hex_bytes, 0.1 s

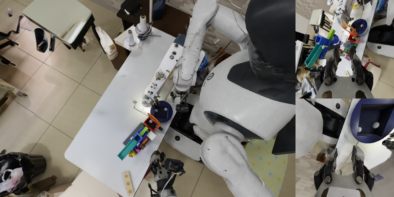R 192 887 212, 4 97 -25, -99 7 10, 45. L 49 697 -94, -13 55 83, 86 47 -18, 28. Camera 1017, 0 97 24, 100 0 0

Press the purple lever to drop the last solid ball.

done
